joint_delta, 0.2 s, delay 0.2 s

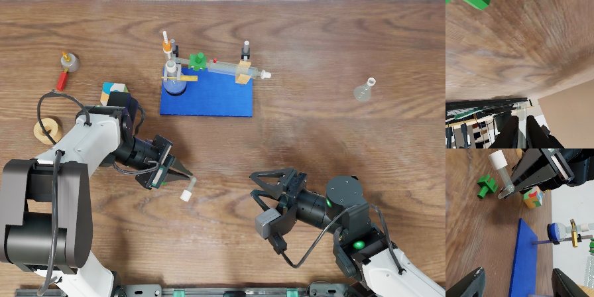R joints 27 60 8 29 -33 -80, 216 -40 144, 45 83 -32, 49 8 87, 48. L joints -5 105 57 -53 50 -53, 254 102 88, -17 -75 -64, 84 -45 30, 7. Camera 31 33 906, 32 -1 -95, -1 -100 1

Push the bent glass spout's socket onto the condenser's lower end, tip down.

R575707490745455360501 L499481500496534518493
